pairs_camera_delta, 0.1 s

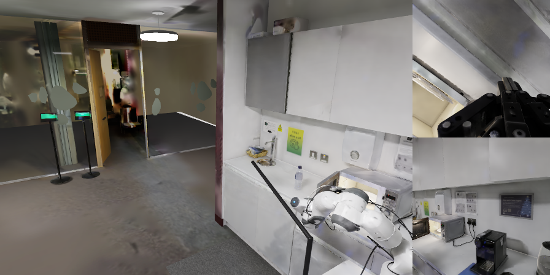R 798 568 1769, 68 45 57, -73 38 57, 0. Camera 1060, 0 -96 -27

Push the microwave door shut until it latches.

position x=-22 y=-34 z=-2 rotation rx=-8.7 ry=-3.9 rz=-9.9
